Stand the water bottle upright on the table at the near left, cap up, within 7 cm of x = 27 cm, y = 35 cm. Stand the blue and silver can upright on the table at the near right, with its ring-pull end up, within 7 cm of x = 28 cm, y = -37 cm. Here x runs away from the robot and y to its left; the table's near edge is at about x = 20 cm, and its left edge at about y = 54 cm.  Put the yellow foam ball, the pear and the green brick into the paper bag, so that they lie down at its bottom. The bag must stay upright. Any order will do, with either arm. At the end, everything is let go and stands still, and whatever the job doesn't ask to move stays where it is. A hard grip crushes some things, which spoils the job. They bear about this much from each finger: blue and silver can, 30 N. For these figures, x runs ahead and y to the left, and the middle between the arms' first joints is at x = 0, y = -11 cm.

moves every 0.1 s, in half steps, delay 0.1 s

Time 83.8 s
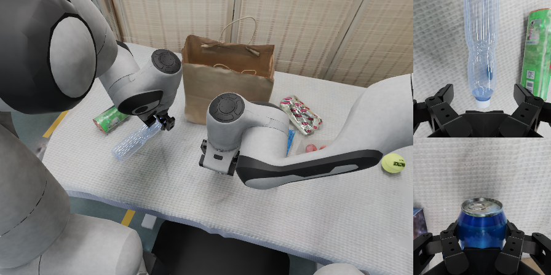C557 R513685349505598517405499530059e602566290 L453681386474594521428466560085e445539299

R500510494
R498502499
hold
hold
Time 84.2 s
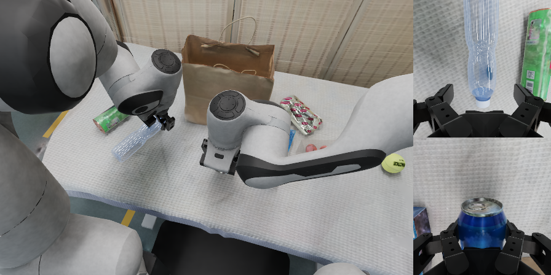C557 R513683349505598517405500530059e602566288 L453681386474594521428466560085e445539299

hold
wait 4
R516486496494508508500
R533472492488514518500
R551462491484516525500
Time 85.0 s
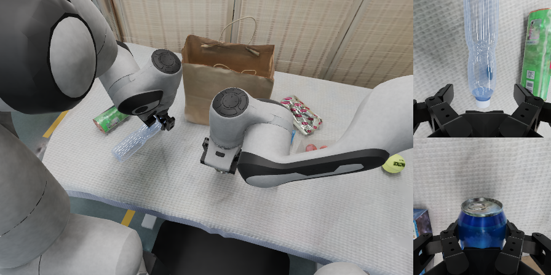C557 R515681348502599514406497534059e605566286 L453681386474594521428466560085e445539299

R554464486482518527500
R549468481480518528500
R549470481482518527500
R555474480482518525500
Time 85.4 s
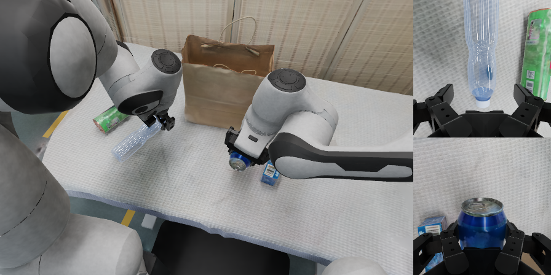C557 R525674346485599503413486547059e620571274 L453681386474594521428466560085e445539299

R555474480482518525500
R552478477480518528500
R551480475480518528500
R552484470482518527500
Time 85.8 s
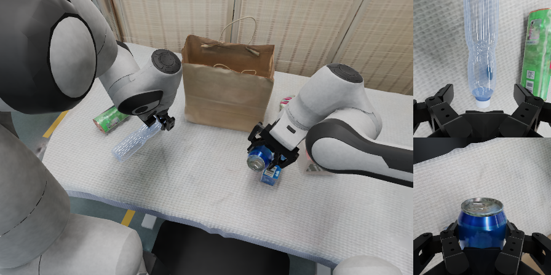C557 R538668342463593493427476564059e633581256 L453681386474594521428466560085e445539299

R552484470482518527500e538564420
R549488467482518527500e531570420
R549492467482518527500
R549494465482518527500
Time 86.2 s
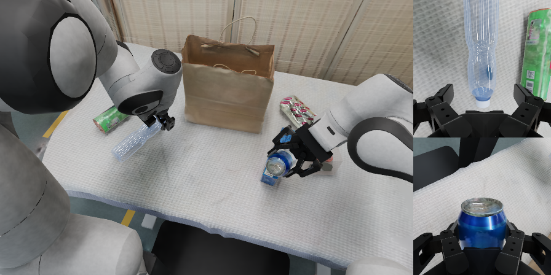C557 R549665335444582488443472577059e641594239 L453681386474594521428466560085e445539299

R548492463482518527500e505556422
R547494459482518527500e501562421
R547498459483518529500
R545502460482518527500
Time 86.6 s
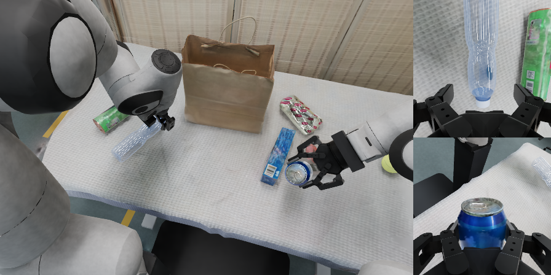C557 R560664327427567487460473588059e641606222 L453681386474594521428466560085e445539299

R544502460482518527500
R541504459482520527500
R543508456482520527500
R540512455482518527500
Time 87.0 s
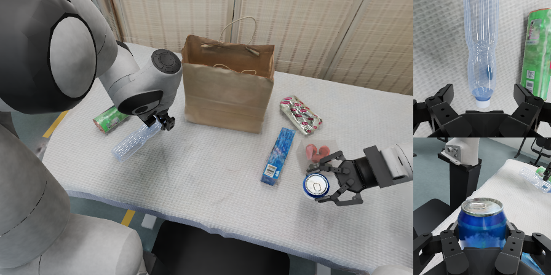C557 R570665319414550491479480596059e637612207 L453681386474594521428466560085e445539299

R539516457482518527500
R521512478490510517500
R516518483491510515500
R513522484487512516500
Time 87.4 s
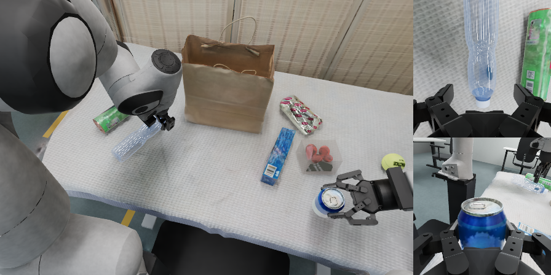C557 R577667311406535497492487599059e632615196 L453681386474594521428466560085e445539299

R520530481488514518500
R513516484494506510500
R503510495496504507500
R501516504494506508500
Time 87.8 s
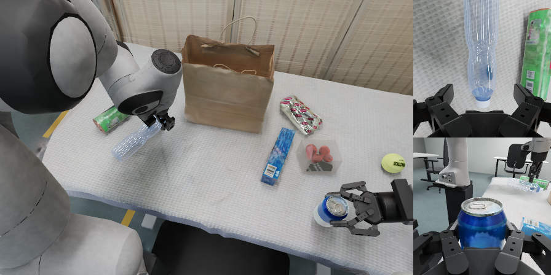C557 R579671307403526502500493600059e630618192 L453681386474594521428466560085e445539299

R504522501494508510500
R503518497496506507500
R501514498496504507500
R502514500496504507500
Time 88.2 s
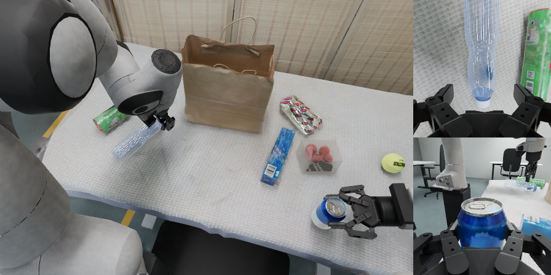C557 R580675307402521505504497600059e630619192 L453681386474594521428466560085e445539299

R504516501496504507500
R502512500497504505500
R502506500
hold
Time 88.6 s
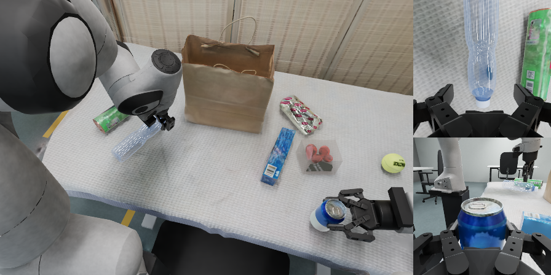C557 R580677307402518507507499600059e629621192 L453681386474594521428466560085e445539299

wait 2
L498520507
L496540516500498500500
R500510502 L493556520
R500516502 L491550521
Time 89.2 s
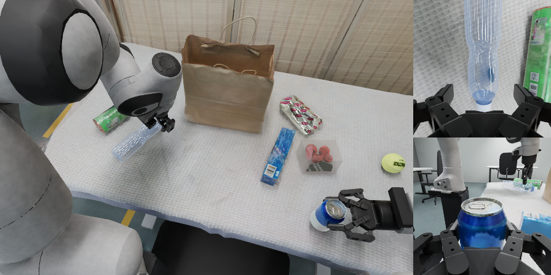C557 R580677307402517507507500600059e629621192 L452687387474594521427467560085e446541304

R500518500 L489536515
R500510500 L494518508
R500512502 L496518507
R500516502 L496518507
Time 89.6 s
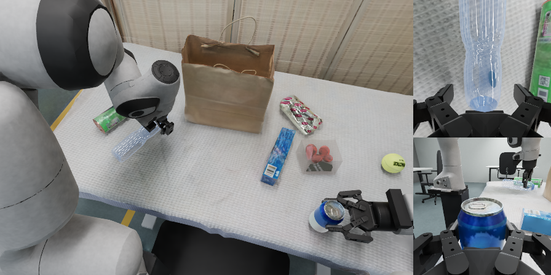C557 R580680307402517507507500600059e630621193 L451693389474594521427467559085e446545312

R500518502 L494522508
R500514502 L496520507
R500512500 L498514507
R498512500 L498514507
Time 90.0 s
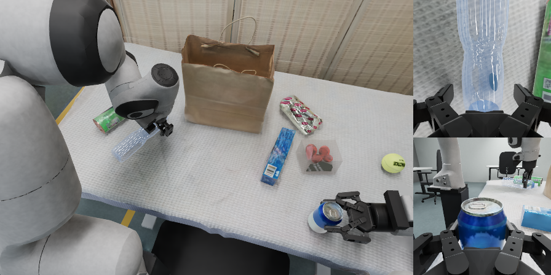C557 R580683307402517507507500600059e630622193 L450697390474594521427467559085e447547315

R498512500 L495516505
R500510502 L495516505
R500506502 L497510505
L501504504
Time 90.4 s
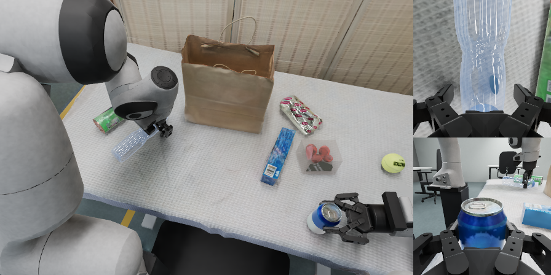C557 R580684307402517507507500600059e630623194 L449699391474594521427467559085e447549317

hold
hold
hold
hold
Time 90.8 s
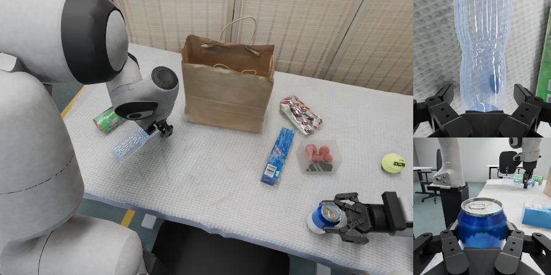C557 R580685307402517507507500600059e630623194 L449699391474594521427466559085e447549318

hold
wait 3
R500500500498500500527 L500498500500500500460
R502500500498500500527 L500498500500500500460
R502500500500500500523 L500498500500500500460
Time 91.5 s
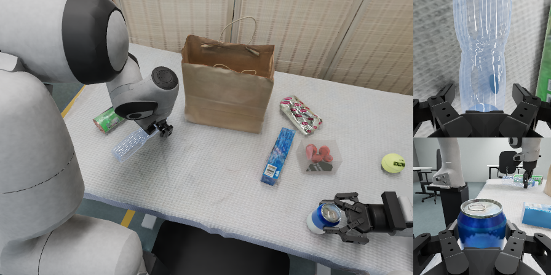C557 R580685307402517507507500600066e630623194 L449700391474594521427466559077e447549318

R502500500500500500515 L500498498500500500460
R500500500500500500506 L498498500500500500460
L496500501500500500460
L500478500500500500460
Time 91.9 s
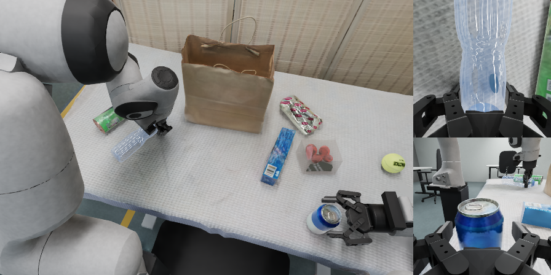C557 R580685307402517507507500600085e630623194 L449699391473594521427466559052e447548317

L502458500500500500460
L499440496509490504460
L496444491520478505490
L497452488525474508490
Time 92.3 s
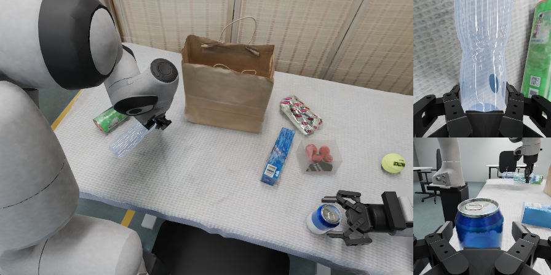C557 R580685307402517507507500600085e630623194 L449692392472593523425464556052e446545312

L493454489525474510490
L486450487525474510490
L483452484525476510490
L481454480525476510490
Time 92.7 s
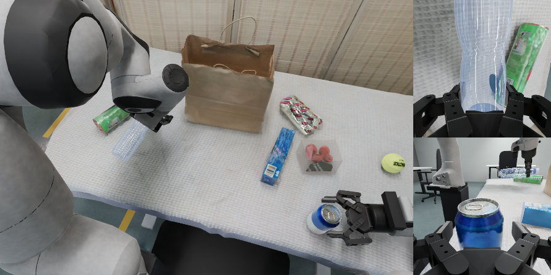C557 R580685307402517507507500600085e630623194 L447682390461586533419451532052e447540302

L479456483527474510490
L479458481527474510490
L476460479525476510490
L474460478525476510490
